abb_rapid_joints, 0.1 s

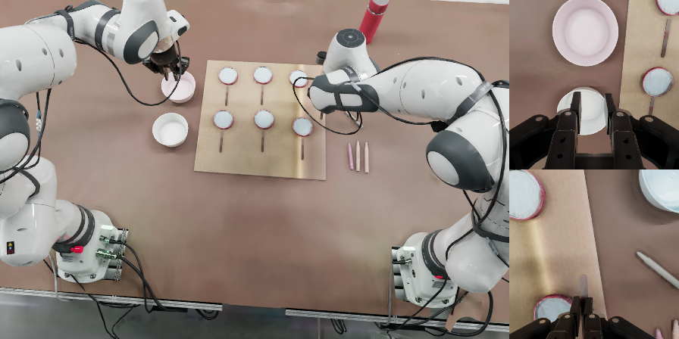R joints 54 21 -19 -123 14 143 32, 459 -196 82, -1 0 -100, -11 -99 0, 7. L joints -82 3 54 -130 -2 131 -27, 466 291 201, 0 0 -100, 2 -100 0, 24. Camera -150 0 1206, 31 2 -95, 7 -100 1
T_ROB_R: MoveAbsJ [54.0,21.3,-18.8,-123.3,13.6,142.7,31.9], vmax, fine, tool0;
T_ROB_R: g_MoveTo 7.3;
T_ROB_L: MoveAbsJ [-81.8,2.9,54.3,-129.5,-2.3,131.1,-27.3], vmax, fine, tool0;
T_ROB_L: g_MoveTo 23.8;

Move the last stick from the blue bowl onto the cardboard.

T_ROB_R: MoveAbsJ [58.7,17.9,-19.2,-126.8,10.8,143.5,38.5], vmax, fine, tool0;
T_ROB_R: g_MoveTo 0.0;
T_ROB_L: g_MoveTo 24.3;
